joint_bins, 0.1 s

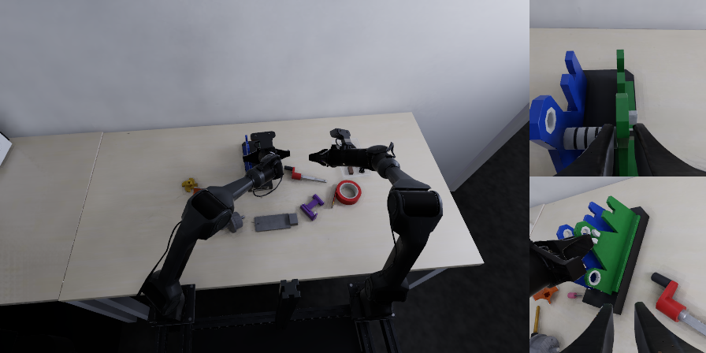R joints -3 109 -68 74 51 -65, 435 -154 173, 42 73 -54, 41 -68 -61, 14. L joints -43 132 -102 56 45 -84, 501 17 126, 76 11 -64, 13 -99 -1, 15. Camera -173 20 1005, 54 0 -84, -2 -100 -1

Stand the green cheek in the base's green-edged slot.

128 128 128 128 128 128 34 128 128 128 128 128 128 59
